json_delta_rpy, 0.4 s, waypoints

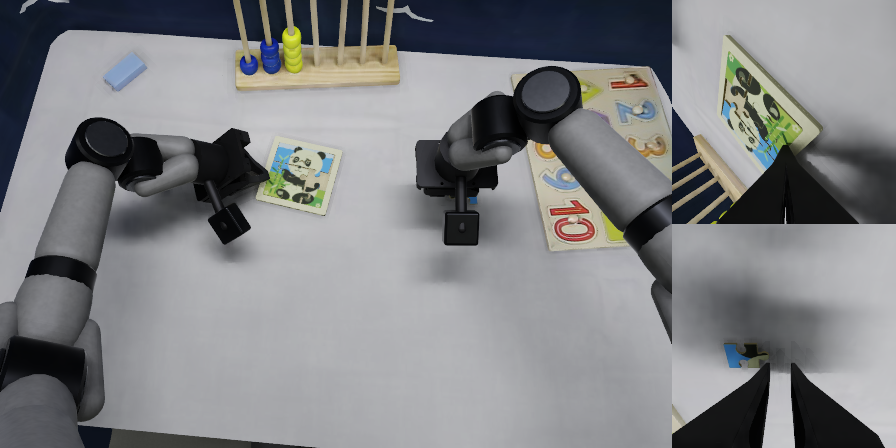R 475 -114 34, 2 -2 -100, 0 100 -2, 17. L 504 153 15, 20 -61 -76, -21 74 -64, 0. Camera 163 34 777, 33 1 -94, 1 -100 -1

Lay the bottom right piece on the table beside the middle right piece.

{"right": {"position": {"x": 14.2, "y": 146.5, "z": 3.1}, "rotation": {"roll": 1.4, "pitch": -1.8, "yaw": -9.6}}, "left": {"position": {"x": -9.7, "y": 2.9, "z": -14.7}, "rotation": {"roll": 1.1, "pitch": 1.8, "yaw": 0.0}}}
